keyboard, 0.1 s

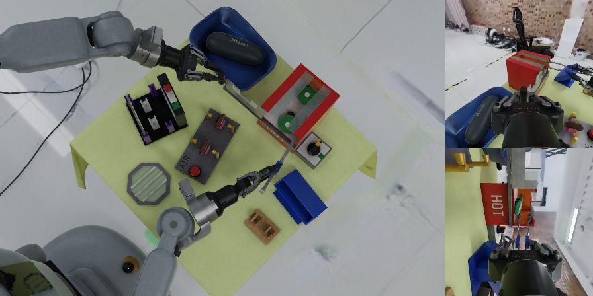R 136 1323 245, 86 4 51, 3 -100 4, 33. L -2 1267 473, 84 53 -12, -14 0 -99, 19. Camera 1448, 0 98 22, 100 0 0

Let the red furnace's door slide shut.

R> a1 f1 s2 x11 L> x6
